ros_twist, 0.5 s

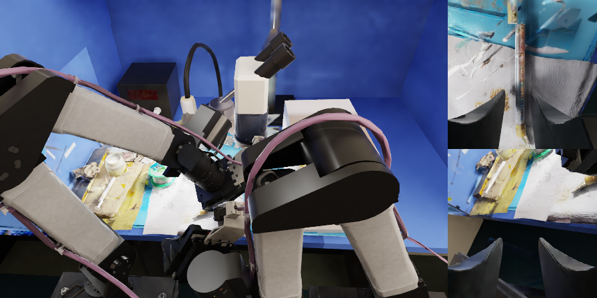R 92 132 44, 83 54 -11, 37 -68 -63, 40. L 215 53 20, 28 -47 -84, -94 -29 -15, 28. Camera -246 -7 557, 77 9 -63, 8 -100 -4

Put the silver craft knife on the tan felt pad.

right_twist: {linear: {x: 0.000, y: 0.000, z: 0.000}, angular: {x: 0.00, y: 0.00, z: 0.00}}
right_gripper: {position: 0.040}
left_twist: {linear: {x: -0.001, y: 0.000, z: 0.004}, angular: {x: -0.01, y: -0.01, z: 0.00}}
left_gripper: {position: 0.000}
